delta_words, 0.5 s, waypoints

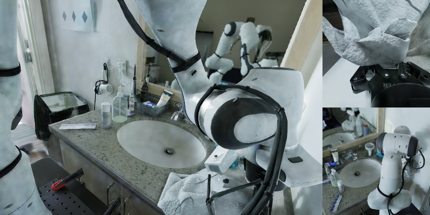R 273 354 232, 21 97 -13, 62 -3 78, 65. Camera 403, 4 39 92, 99 -11 0

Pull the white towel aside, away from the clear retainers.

R left 64 down 1 away 39 tipaway 3 ccw 2 tipleft 5 open 1
